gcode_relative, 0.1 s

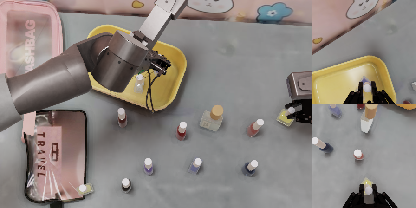R 437 -241 78, -9 45 -89, 98 18 -1, 16. L 515 63 120, 42 -24 -88, -50 -87 0, 16. Camera 147 30 966, 30 3 -95, 10 -99 0

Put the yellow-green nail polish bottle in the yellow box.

T1 G91 G1 X1.0 Y0.1 Z10.0 A0.0 B0.0 C0.0 S5.9
T2 G91 G1 X0.2 Y0.1 Z-4.1 A0.0 B0.0 C0.0 S4.2
